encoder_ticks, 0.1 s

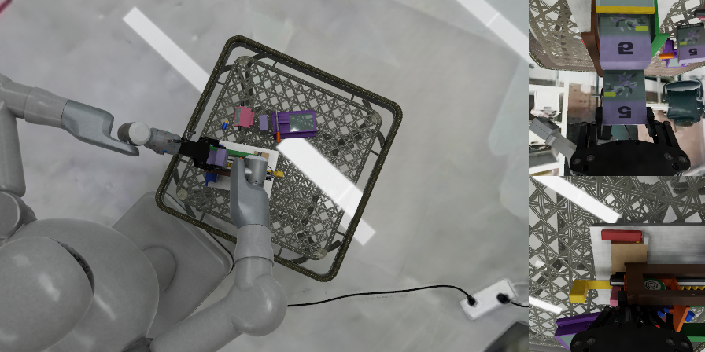R joints 99 13 -128 -67 -45 -54 17, 504 -72 92, 9 5 -99, -56 83 0, 5. L joints -83 53 101 -113 98 -25 -5, 450 37 186, 44 -65 -62, 82 57 0, 50. Camera 414 -191 1491, 7 7 -99, 71 -70 0
3177,2192,589,1282,1531,1429,2242,5,1103,2654,3202,767,3160,1760,1997,50

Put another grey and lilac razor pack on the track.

3177,2192,589,1282,1531,1429,2242,0,1103,2650,3202,767,3156,1754,1993,7
